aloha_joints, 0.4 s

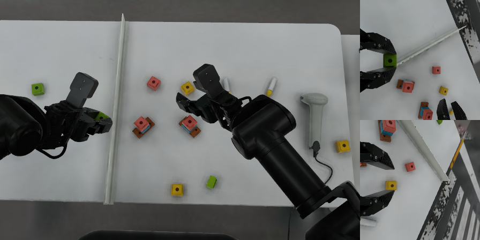R joints -38 -22 45 -79 -31 38 4, 557 -39 72, 55 45 -70, 62 -78 0, 52. L joints -59 56 -73 -100 78 45 18, 463 201 89, 39 -25 -88, -51 -86 1, 31. Camera 116 -23 1155, 31 1 -95, 2 -100 0
[-1.028, 0.982, -1.273, -1.745, 1.361, 0.778, 0.310, 0.32, -0.666, -0.388, 0.777, -1.384, -0.537, 0.667, 0.070, 0.53]

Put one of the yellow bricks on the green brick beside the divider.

[-1.027, 0.934, -1.258, -1.774, 1.249, 0.832, 0.219, 0.19, -0.684, -0.385, 0.771, -1.352, -0.538, 0.660, 0.085, 0.53]
